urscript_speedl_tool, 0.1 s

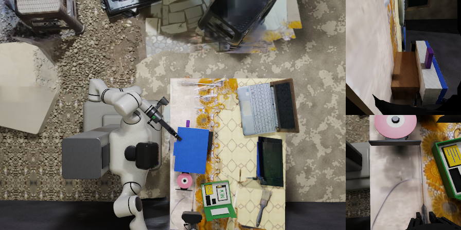R 87 1980 -582, 1 98 19, 100 0 -6, 21. L 16 1917 -168, 73 0 -68, 0 -100 0, 35. Camera 1998, -1 100 -3, 100 1 0

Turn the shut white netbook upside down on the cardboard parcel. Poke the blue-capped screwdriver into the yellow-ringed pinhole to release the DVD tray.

speedl(in_tool([-0.003, 0.003, -0.009, 0.00, 0.00, 0.00]), a=5) # right
rq_move(168) # right
speedl(in_tool([0.000, 0.000, 0.000, 0.00, 0.00, 0.00]), a=5) # left
rq_move(167) # left
